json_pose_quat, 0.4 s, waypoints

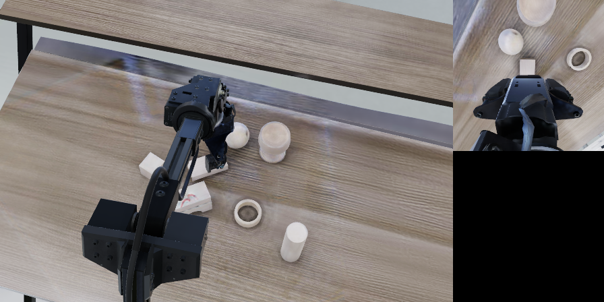R 374 26 74, 0 0 -100, -81 -58 -1, 51. Camera -8 -99 852, 44 11 -89, 24 -97 0
{"arm": {"position": [0.374, 0.026, 0.074], "rotation": [0.002, -0.890, 0.457, -0.002], "gripper": 0.051}}

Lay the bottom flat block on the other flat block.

{"arm": {"position": [0.380, 0.021, 0.016], "rotation": [0.001, -0.891, 0.454, 0.000]}}
